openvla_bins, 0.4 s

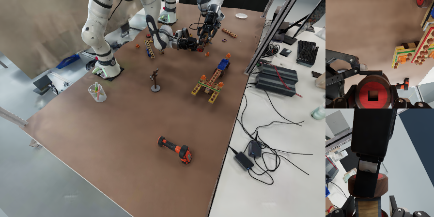R 279 -449 962, 83 31 -46, -41 -22 -89, 54. L 293 -484 968, -29 95 14, 83 32 -45, 51. Camera 765, -2 -56 -83

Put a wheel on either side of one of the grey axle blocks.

128 127 128 128 128 128 157 128 128 128 128 128 128 31
